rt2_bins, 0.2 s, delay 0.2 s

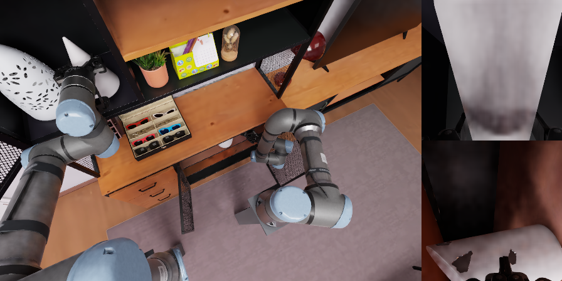R 474 -474 -610, 75 60 -28, -30 -6 -95, 0. L 678 128 138, 95 -7 -31, 8 100 -1, 70. Camera 53 -28 644, 35 -17 -92, -44 -90 0

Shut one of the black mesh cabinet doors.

0 127 126 129 126 129 125 254 124 128 128 128 128 128 168
